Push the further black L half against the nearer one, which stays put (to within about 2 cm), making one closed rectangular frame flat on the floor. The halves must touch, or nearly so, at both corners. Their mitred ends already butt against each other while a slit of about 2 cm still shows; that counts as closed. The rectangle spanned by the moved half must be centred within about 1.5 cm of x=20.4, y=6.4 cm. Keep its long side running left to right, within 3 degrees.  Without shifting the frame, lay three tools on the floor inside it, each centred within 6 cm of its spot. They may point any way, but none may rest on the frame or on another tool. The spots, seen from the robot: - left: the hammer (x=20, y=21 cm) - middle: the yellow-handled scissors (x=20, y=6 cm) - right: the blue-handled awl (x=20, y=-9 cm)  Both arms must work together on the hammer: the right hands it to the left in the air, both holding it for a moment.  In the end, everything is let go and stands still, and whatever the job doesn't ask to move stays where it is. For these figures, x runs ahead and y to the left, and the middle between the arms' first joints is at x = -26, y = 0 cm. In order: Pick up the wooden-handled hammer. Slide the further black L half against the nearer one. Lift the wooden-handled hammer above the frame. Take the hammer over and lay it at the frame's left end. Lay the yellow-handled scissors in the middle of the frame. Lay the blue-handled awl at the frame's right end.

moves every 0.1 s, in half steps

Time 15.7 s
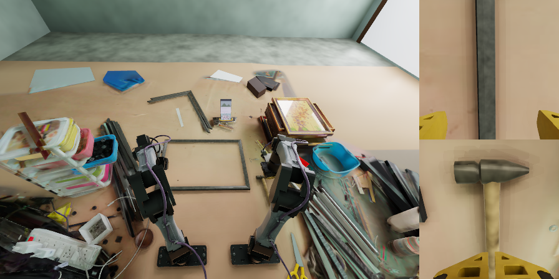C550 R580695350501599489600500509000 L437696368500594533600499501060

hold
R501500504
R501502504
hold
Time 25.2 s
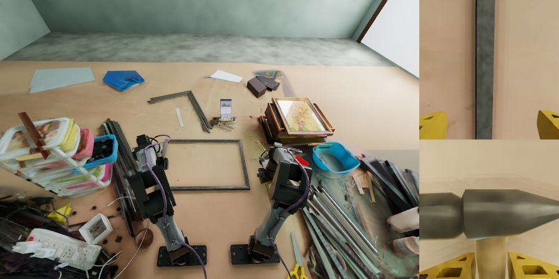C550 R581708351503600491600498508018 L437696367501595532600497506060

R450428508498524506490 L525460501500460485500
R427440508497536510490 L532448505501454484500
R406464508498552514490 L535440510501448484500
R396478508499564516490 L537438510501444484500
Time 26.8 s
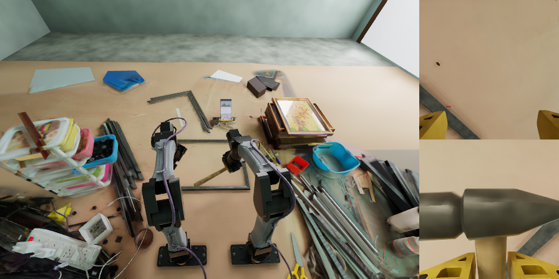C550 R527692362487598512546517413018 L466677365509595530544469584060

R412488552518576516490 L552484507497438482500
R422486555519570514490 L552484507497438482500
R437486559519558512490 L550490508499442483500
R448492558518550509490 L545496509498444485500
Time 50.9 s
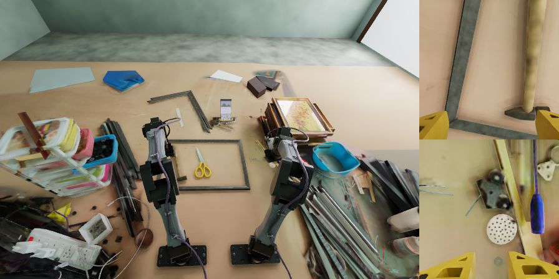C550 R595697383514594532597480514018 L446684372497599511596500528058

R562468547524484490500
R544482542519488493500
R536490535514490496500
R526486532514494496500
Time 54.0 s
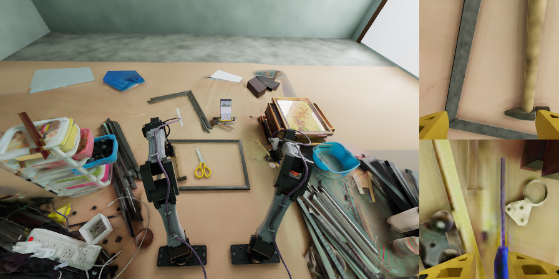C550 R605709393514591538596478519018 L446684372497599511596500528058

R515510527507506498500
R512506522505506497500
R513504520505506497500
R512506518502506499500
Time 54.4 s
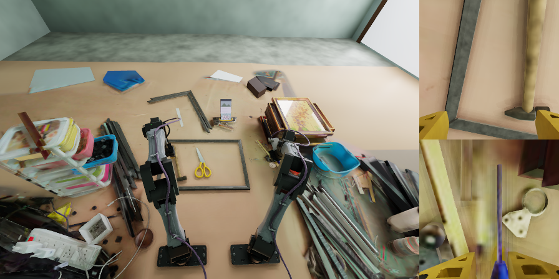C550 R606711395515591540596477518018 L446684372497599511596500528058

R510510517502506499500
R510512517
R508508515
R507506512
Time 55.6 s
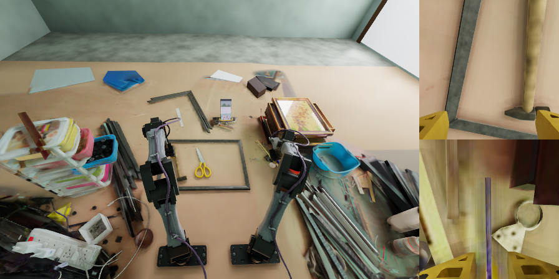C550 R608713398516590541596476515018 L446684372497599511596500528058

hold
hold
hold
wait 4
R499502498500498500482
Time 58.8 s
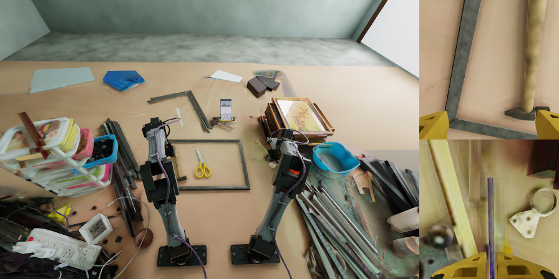C550 R603710395514592536596479518003 L446684372497599511596500528058

R480394517512504495497
R496410515512506495497
R505428512512508495497
R507436512510508495497
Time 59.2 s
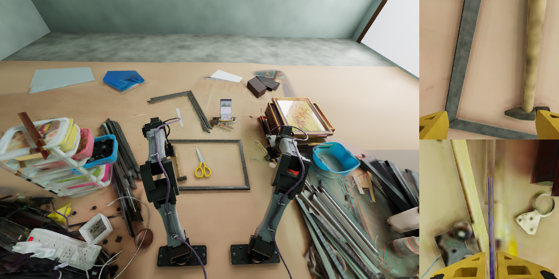C550 R601706395513593536596479519003 L446684372497599511596500528058

R508434517512506493497
R510434517512506493497
R508438517512506493497
R507452512510504495497
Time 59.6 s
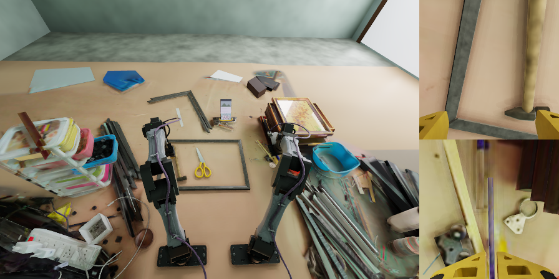C550 R602701397514591538596478517003 L446684372497599511596500528058

R503476505505502497497
hold
R499514498
R498514499
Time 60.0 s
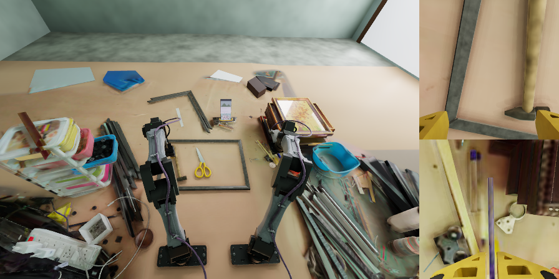C550 R602696398516590541596476515003 L446684372497599511596500528058

R498514499
R498512499
R500512500
R500512500
R500512500
R500512500
R500512500
R480512496
R460514493499500504497
R416516486497500510497
R382508483501500513497
R358486486507502512497
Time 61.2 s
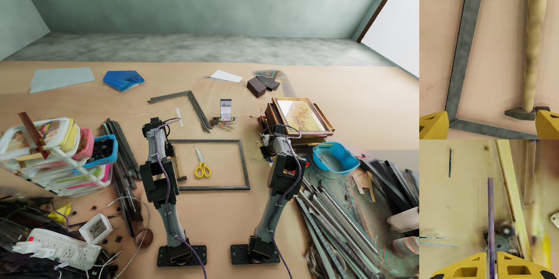C550 R591704394511593534597482518003 L446684372497599511596500528058

R351464491515504513497
R354458496519508514497
R356464494516510515497
R357476492514510516497
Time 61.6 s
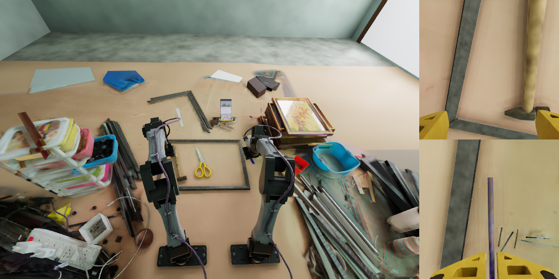C550 R561703391503594535597489521003 L446684372497599511596500528058

R356482488512510518497
R368488487512512518497
R382488491512512516497
R419506500513512514497
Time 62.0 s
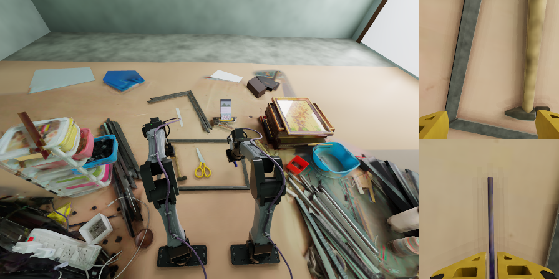C550 R537705387496594534598497521003 L446684372497599511596500528058

R449522504514512510497
R481530509512510508497
R495534511511508505497
R500530515512506503497
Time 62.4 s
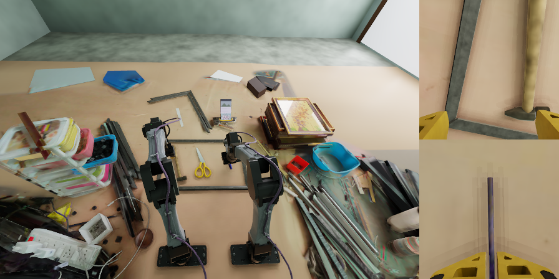C550 R533709387494593537599499517003 L446684372497599511596500528058

R501532513510504501497
R502528509506504500497
R502524507
R501518504
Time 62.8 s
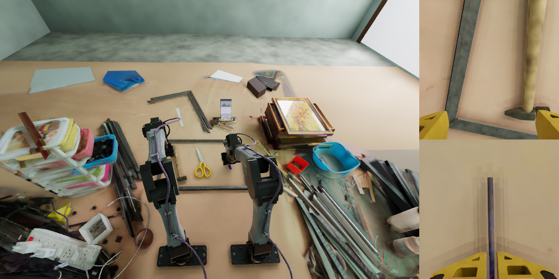C550 R533711388494592539599499516003 L446684372497599511596500528058

R501516502
R500516500
R502518501
R502514499
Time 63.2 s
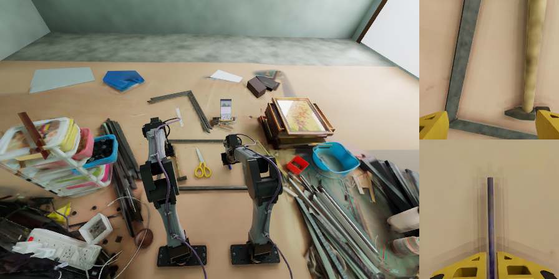C550 R533713388495592540599499515003 L446684372497599511596500528058

R500510500
hold
hold
hold
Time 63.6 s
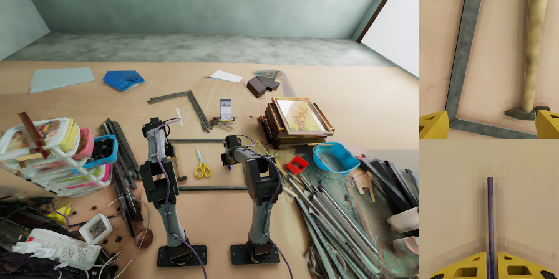C550 R533713388495591541599499515003 L446684372497599511596500528058

hold
hold
hold
R501500498498498499524
R501500498498498501524
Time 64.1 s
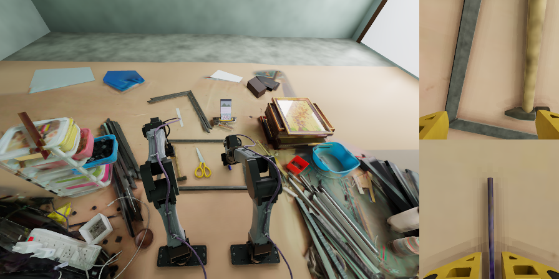C550 R533713388495591541599499515017 L446684372497599511596500528058

R501500498498500499517
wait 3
R501478496502500501500
R500456492504500501500
R501416473510498503500
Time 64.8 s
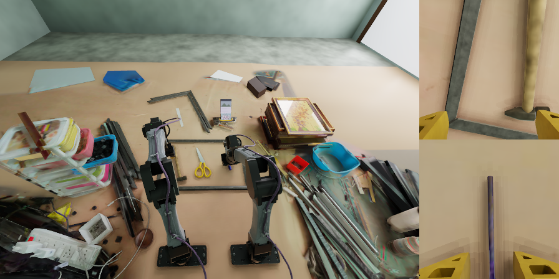C550 R533713387495592540599499515026 L446684372497599511596500528058

R502376455516500502500
R501350430522498504500
R499346416524500505500
R500384419518500503500
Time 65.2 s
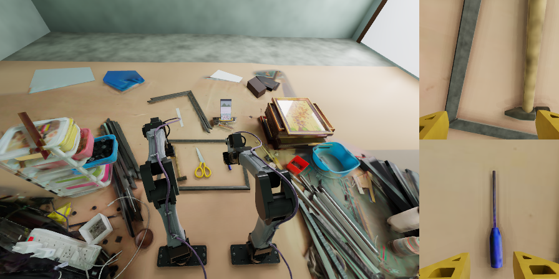C550 R532693379492586550599499516026 L446684372497599511596500528058

R504422428510502501500
R507460452
R507482469
R506486481
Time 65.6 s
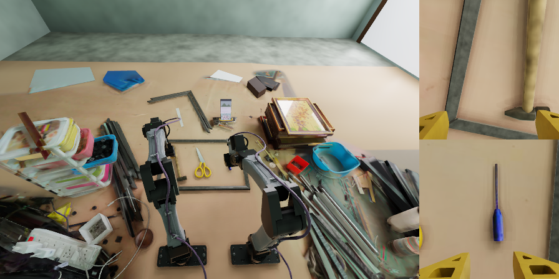C550 R532687373492585551599499516026 L446684372497599511596500528058

R504484487
R503484488
R503482488
R503482490
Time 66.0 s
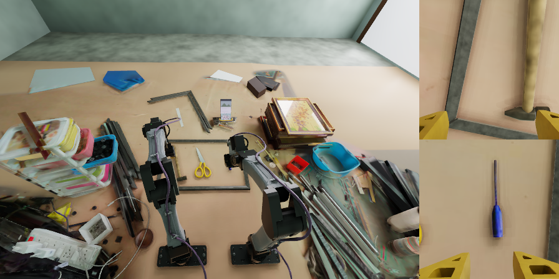C550 R533687372493586551599499515026 L446684372497599511596500528058

R502484494
R501492498
hold
R501504498
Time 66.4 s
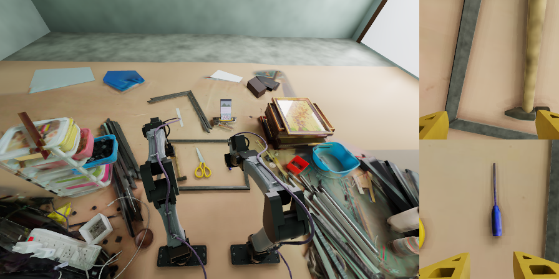C550 R533685371493585553599499515026 L446684372497599511596500528058

hold
hold
hold
hold
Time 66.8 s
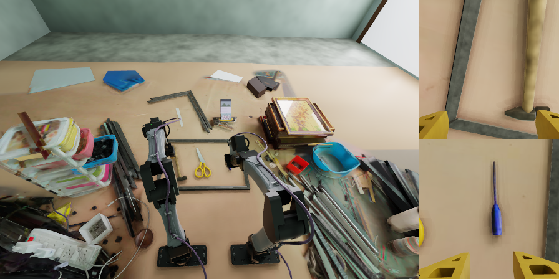C550 R533685371493585552599499515026 L446684372497599511596500528058

hold
hold
hold
hold
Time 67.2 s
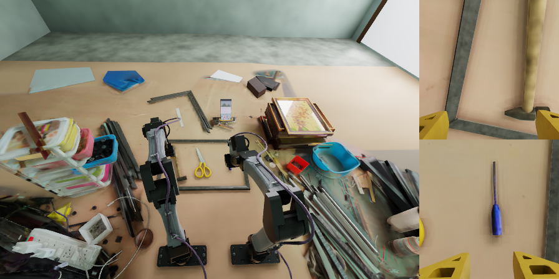C550 R533685371493585552599499515026 L446684372497599511596500528058

hold
hold
hold
hold
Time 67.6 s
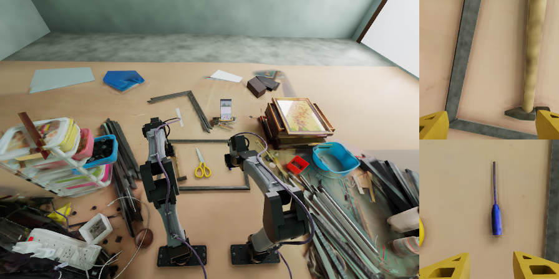C550 R533685371493585552599499515026 L446684372497599511596500528058

done
